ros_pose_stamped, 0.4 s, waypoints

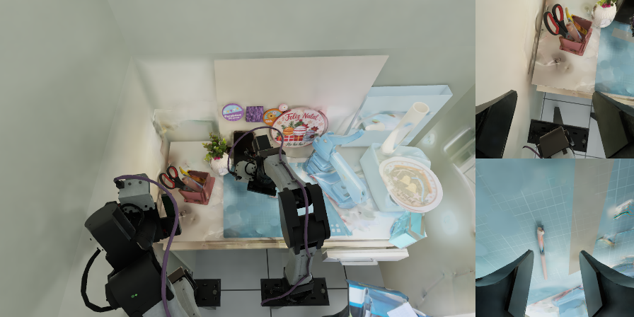R 348 -117 53, 12 7 -99, 97 -22 10, 52. L 141 205 352, 82 13 -56, 15 -99 0, 87. Camera -84 -14 985, 51 2 -86, -1 -100 -2
right_pose: {position: {x: 0.3485, y: -0.1166, z: 0.0527}, orientation: {x: 0.779, y: 0.623, z: 0.069, w: 0.012}}
right_gripper: {position: 0.0521}
left_pose: {position: {x: 0.1410, y: 0.2047, z: 0.3524}, orientation: {x: -0.881, y: -0.066, z: -0.467, w: 0.036}}
left_gripper: {position: 0.0870}

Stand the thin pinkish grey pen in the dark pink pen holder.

right_pose: {position: {x: 0.3340, y: -0.1278, z: 0.0371}, orientation: {x: 0.780, y: 0.624, z: 0.031, w: 0.017}}
right_gripper: {position: 0.0530}
left_pose: {position: {x: 0.1411, y: 0.2046, z: 0.3522}, orientation: {x: -0.881, y: -0.065, z: -0.467, w: 0.036}}
